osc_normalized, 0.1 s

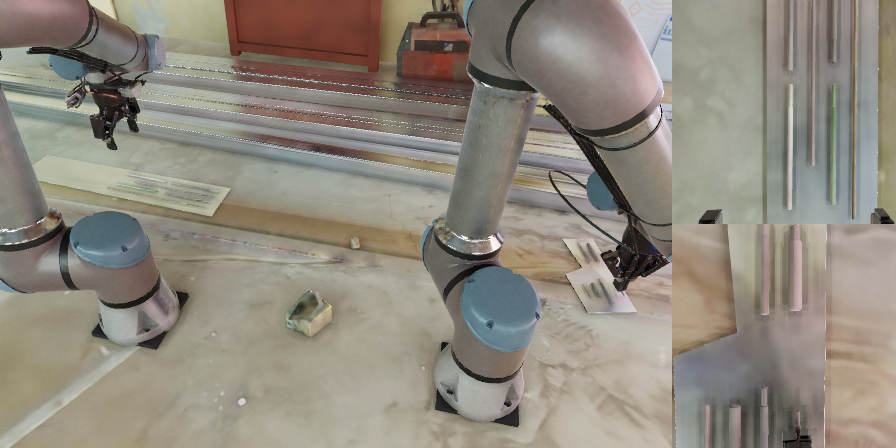R 279 -610 32, -1 0 -100, 25 -97 0, 3. L 431 596 118, -1 0 -100, -100 7 1, 88. Camera -533 -204 795, 74 18 -65, 23 -97 0

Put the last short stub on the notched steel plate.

[0.001, 0.000, -0.008, 0.000, 0.000, 0.000, 0.96, 0.000, 0.000, 0.000, 0.000, 0.000, 0.000, -1.00]
